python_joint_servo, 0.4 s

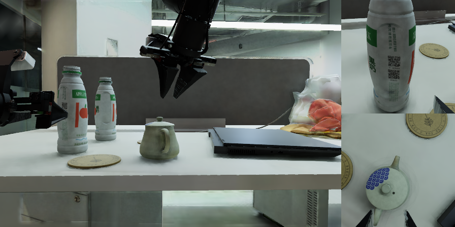R joints 38 109 95 -41 2 1, 390 4 137, 43 32 -84, 60 -80 1, 29. L joints -4 90 13 68 12 2, 367 255 90, 96 -24 -15, -24 -97 2, 88. Camera -53 -13 108, 100 4 -3, 4 -100 0
right.servo_j([0.656, 1.904, 1.653, -0.719, 0.043, 0.016])
right.gripper.move(0.029)
left.servo_j([-0.064, 1.566, 0.230, 1.188, 0.202, 0.036])
left.gripper.move(0.088)

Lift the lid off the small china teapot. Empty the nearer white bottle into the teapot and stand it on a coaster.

right.servo_j([0.661, 1.948, 1.726, -0.787, 0.026, 0.002])
right.gripper.move(0.028)
left.servo_j([-0.065, 1.566, 0.230, 1.196, 0.205, 0.043])
